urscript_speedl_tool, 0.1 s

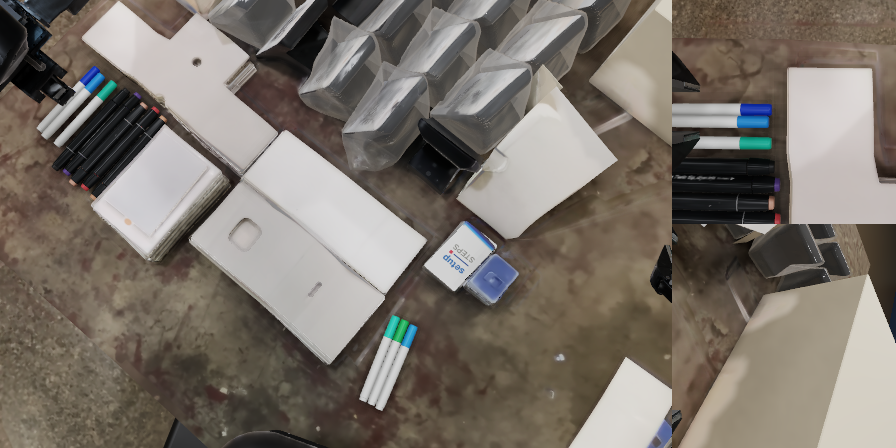R 436 894 126, 8 59 80, 100 0 -9, 107. L -391 1017 370, 0 100 7, 77 5 -64, 30. Camera 1093, 0 99 17, 100 0 0

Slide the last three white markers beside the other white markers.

speedl(in_tool([0.000, 0.000, 0.000, 0.00, 0.00, 0.00]), a=5) # right
rq_move(0) # right
speedl(in_tool([0.001, -0.014, -0.027, 0.00, 0.03, -0.01]), a=5) # left
rq_move(184) # left
